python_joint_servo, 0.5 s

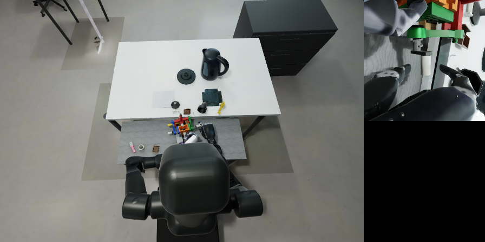R joints -9 -11 21 0 -65 6 -12, 469 -91 9, 64 36 -68, 67 18 72, 42, tips -1 94 169, -4 157 182, -10 98 117, -31 99 119, -48 100 120. L joints -38 22 -78 -13 131 3 -33, 415 -21 37, 94 19 -28, 19 -98 -2, 13, tips -6 115 156, -7 156 166, 8 110 110, 33 113 109, 41 114 111. Camera 40 24 1092, 40 1 -92, -2 -100 -2
right.servo_j([-0.165, -0.187, 0.364, 0.004, -1.134, 0.098, -0.205])
right.gripper.move(0.042)
right.move_thumb(-0.001, 0.094, 0.169)
right.move_index(-0.004, 0.157, 0.182)
right.move_middle(-0.010, 0.098, 0.117)
right.move_ring(-0.031, 0.099, 0.119)
right.move_little(-0.048, 0.100, 0.120)
left.servo_j([-0.665, 0.376, -1.359, -0.227, 2.283, 0.051, -0.571])
left.gripper.move(0.013)
left.move_thumb(-0.006, 0.115, 0.156)
left.move_index(-0.007, 0.156, 0.166)
left.move_middle(0.008, 0.110, 0.110)
left.move_ring(0.033, 0.113, 0.109)
left.move_little(0.041, 0.114, 0.111)

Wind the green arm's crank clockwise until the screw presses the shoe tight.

right.servo_j([-0.177, -0.178, 0.363, 0.034, -1.136, 0.089, -0.236])
right.gripper.move(0.000)
right.move_thumb(-0.001, 0.102, 0.165)
right.move_index(-0.002, 0.140, 0.179)
left.gripper.move(0.000)
